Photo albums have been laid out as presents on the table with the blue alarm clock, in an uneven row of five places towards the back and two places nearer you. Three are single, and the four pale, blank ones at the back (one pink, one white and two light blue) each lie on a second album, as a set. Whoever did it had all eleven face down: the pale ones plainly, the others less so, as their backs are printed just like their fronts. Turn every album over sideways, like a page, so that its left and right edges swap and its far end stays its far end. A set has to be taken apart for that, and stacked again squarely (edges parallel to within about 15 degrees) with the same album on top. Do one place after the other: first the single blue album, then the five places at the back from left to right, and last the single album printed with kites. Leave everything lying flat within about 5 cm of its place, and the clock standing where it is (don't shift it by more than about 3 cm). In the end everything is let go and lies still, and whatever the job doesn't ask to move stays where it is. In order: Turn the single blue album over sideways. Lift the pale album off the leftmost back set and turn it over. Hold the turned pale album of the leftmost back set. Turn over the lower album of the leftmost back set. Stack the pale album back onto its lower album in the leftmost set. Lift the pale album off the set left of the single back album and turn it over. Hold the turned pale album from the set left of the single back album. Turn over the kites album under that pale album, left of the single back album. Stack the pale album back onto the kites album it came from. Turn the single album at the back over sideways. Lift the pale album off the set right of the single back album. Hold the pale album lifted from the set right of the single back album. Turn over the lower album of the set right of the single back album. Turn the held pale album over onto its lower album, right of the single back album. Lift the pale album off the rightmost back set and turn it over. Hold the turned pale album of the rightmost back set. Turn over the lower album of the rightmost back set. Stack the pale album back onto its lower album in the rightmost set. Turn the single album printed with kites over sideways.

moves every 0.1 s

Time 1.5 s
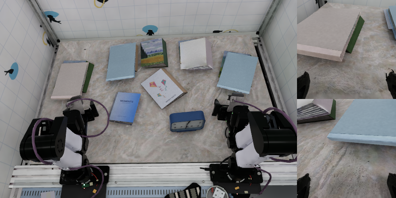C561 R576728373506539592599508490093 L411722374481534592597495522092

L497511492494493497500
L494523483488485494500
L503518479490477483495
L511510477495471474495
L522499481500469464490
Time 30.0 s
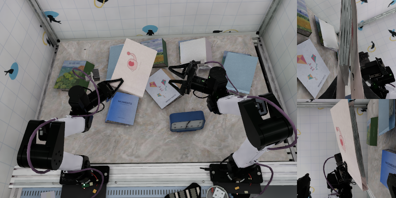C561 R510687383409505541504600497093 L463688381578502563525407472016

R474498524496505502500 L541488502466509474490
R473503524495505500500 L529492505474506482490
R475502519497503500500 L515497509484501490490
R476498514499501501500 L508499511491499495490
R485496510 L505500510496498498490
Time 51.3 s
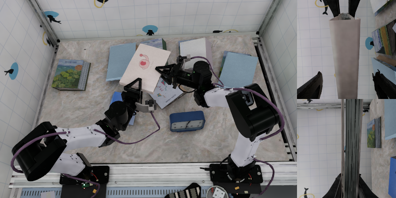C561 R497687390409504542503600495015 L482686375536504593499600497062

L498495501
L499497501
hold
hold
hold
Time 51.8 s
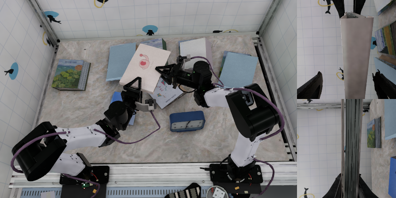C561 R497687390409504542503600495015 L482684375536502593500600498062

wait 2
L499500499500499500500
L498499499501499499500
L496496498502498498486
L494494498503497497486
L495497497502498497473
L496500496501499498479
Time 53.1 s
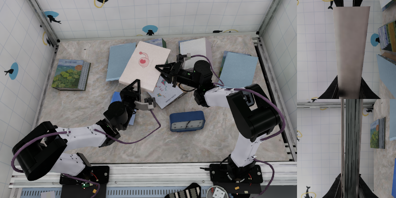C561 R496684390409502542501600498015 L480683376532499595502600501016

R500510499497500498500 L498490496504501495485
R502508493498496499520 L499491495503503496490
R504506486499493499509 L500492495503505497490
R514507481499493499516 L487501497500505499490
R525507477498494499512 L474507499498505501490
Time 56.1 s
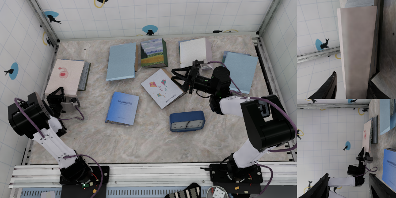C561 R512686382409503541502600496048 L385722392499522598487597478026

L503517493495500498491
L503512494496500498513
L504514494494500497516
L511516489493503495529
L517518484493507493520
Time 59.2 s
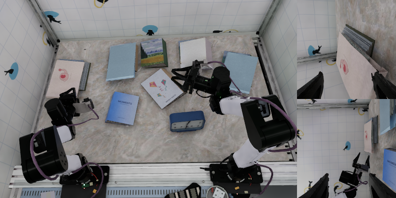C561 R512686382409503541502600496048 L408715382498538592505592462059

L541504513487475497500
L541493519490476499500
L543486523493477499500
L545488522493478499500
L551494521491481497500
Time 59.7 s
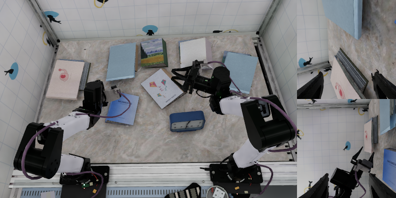C561 R512686382409503541502600496048 L436712391490551585511586450059

L557495521491484496500
L557495525494485493500
L554496527497486491500
L535505526500488492500
L520512525503491493500
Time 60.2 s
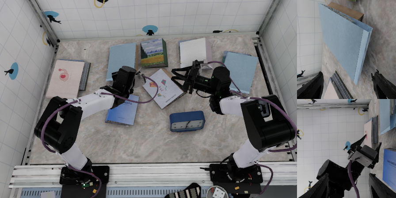C561 R512686382409503541502600496048 L460711401489558581523581446059

L503517517502492497500
L499515513502494500500
L500502513505495499500
L500495514506495498500
L500492513506495498500
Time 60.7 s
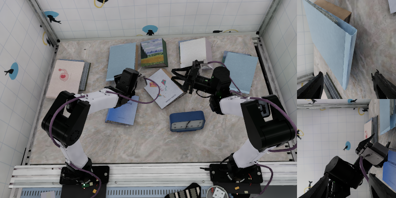C561 R512686382409503541502600496048 L460719401487562578524578442059

L500493513506495499500
L500493513506495499500
L500493513506496499500
L500493511506496499500
L499492508505497499500
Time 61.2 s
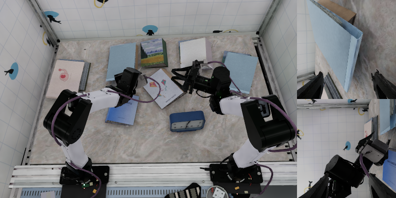C561 R512686382409503541502600496048 L460718403486559579526580445059

L499494505503498499500
L500497503
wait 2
L499502499
L499502499
L500502499
L500502498
L500501499
L501502498
L501501498
L500502498
L503503501499502499500
L505504503499503498500
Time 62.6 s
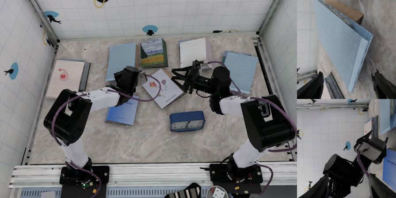C561 R512686382409503541502600496048 L460717405485557580528581448059

L507508508499505497500
L508510512499506496500
L507510516500506497500
L506508518501505498500
L505505520502504499500
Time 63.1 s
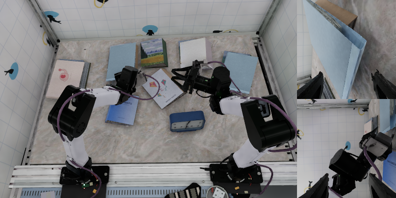C561 R512686382409503541502600496048 L460723408488560579529578445059

L505504520502504499500
L504504520502504499500
L503505520502504499500
L503506520502503499500
L503506519502503500500
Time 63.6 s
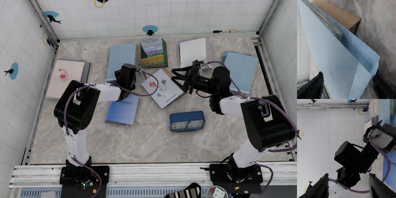C561 R512686382409503541502600496048 L459727415488560579529578445059

L504505518501503500500
L503504516501503500500
L503500510
L502499505501502501500
L502494502503501502487
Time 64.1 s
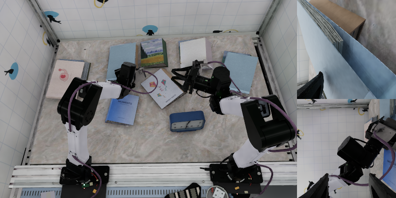C561 R512686382409503541502600496048 L458729418488560579529578445057

L501491502505499502487
L501484502508499503478
L500478501511498503484
L501474498513499503481
L504475493511501503488
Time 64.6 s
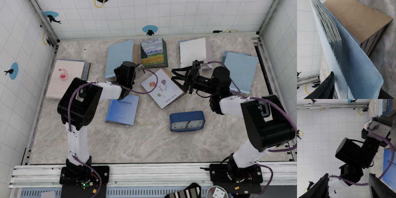C561 R512686382409503541502600496048 L456722421482548586529586458031

L506471493512503503483
L507471493512504503487
L508471493510504504482
L508476492507505505486
L510477491503506504483
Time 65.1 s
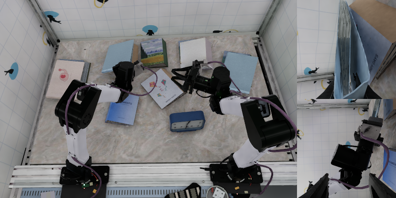C561 R513686382409503541502600496048 L455713422479535591526592470018

L511471493502506503483
L511471494503505501483
L511473495503505500490
L510476496504504499490
L510478497504504499490
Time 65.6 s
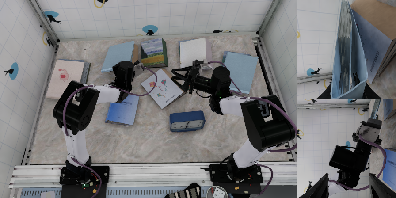C561 R513686382409503541502600496048 L455712421480536591523592469017

L510478497504504499490
L510478497504504499490
L509480498504504499490
L505483499504502499490
L500490500
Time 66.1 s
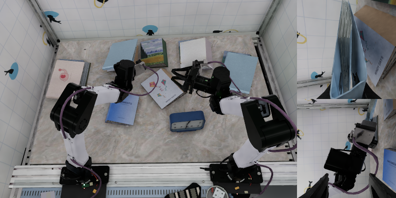C561 R513686382409503541502600496048 L458707420484534593522593470017

L498497501
hold
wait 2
L499499501
L499498501
L499498501
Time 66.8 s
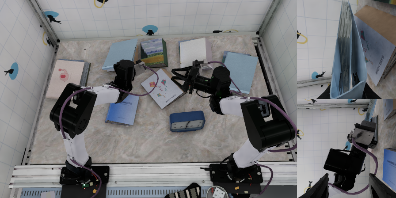C561 R513686382409503541502600495048 L458707420484534593522593470017

L499498501
hold
hold
hold
hold
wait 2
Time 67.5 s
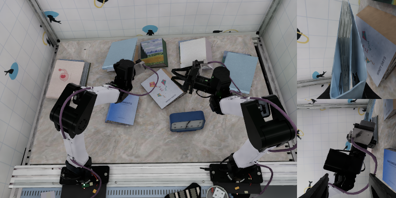C561 R513686382409503541502600495048 L458706420484533593522593471017

hold
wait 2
R505500500500504500500 L511496498499503489490
R510501500500507500500 L521490497499506479490
R521504494498511499500 L535470492502508457490
R531506492497515499500 L546450488504510440490
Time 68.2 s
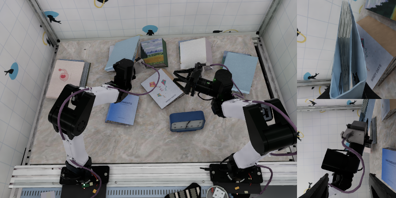C561 R516686380411504545502600494048 L462703419492533594542587473017

R537508487495517498511 L554441480505515426490
R538510484494517498511 L559444473505521419490
R538511481494516498513 L558465465496525418490
R538512480495515499508 L558479461488529420490
R536513479494513499510 L557481459479531422490
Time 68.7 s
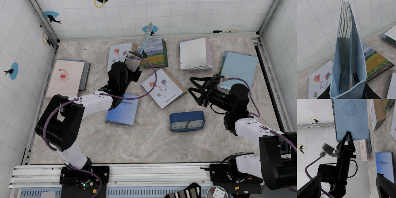C561 R529687371420507560502600490065 L476690411529522593589530466017

R534513477494511499507 L557474456474533423490
R532511475494510500511 L555468455467534426490
R529511472494508500508 L553466453463536429490
R527508477496508500511 L550469452455537434490
R525505482498509500507 L546473451449539439490
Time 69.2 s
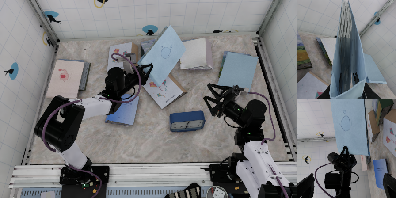C561 R546686362434505575499600492084 L494685397573509568554431451017

R519498499503511499510 L539486461445533448490
R514490512508513499506 L532500470442528457490
R499489525507510499500 L524509482451521470490
R490488533507508500500 L519509490461515479490
R482488534507505500500 L514501494477510487490
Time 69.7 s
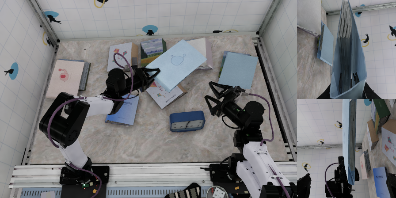C561 R545689366439507579500600491091 L501687389587505548507400497017

R483480535509505500500 L512494496489508491490
R485471534512505500500 L511492497496507495490
R485467532513504500500 L511493497499507496490
R485470532512504501500 L511494497500506498490
R483475531510504501500 L510495497501506498490
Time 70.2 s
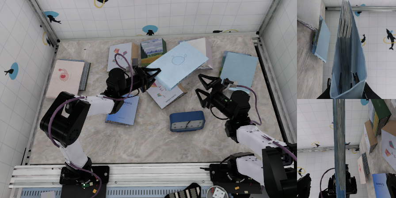C561 R537690376440510579501599489091 L502686389589503546501400504017

R482477531509503501500 L508496497501505499490
R481478532509503501500 L506499497501504500490
R480479526509500501500 L503500498
R477481520508497501500
R484481512508497501500
